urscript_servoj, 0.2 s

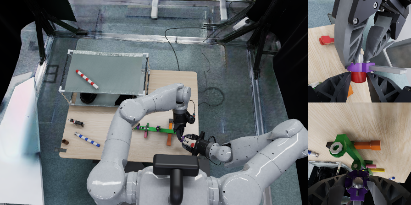R joints 3 -40 -76 -120 -133 23 27, 264 -89 114, 39 71 -58, -91 38 -15, 34. L joints 16 -93 25 -49 -40 22 -85, 278 -69 113, -67 -10 -74, -70 39 59, 21. Camera -23 53 1304, 38 2 -92, 5 -100 0
servoj([0.0599, -0.6925, -1.3323, -2.0948, -2.3222, 0.4001, 0.4638]) # right
rq_move(146) # right
servoj([0.2732, -1.6256, 0.4288, -0.8466, -0.7063, 0.3874, -1.4883]) # left
rq_move(189) # left

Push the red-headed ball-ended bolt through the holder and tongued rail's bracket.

rq_move(188) # right
rq_move(227) # left
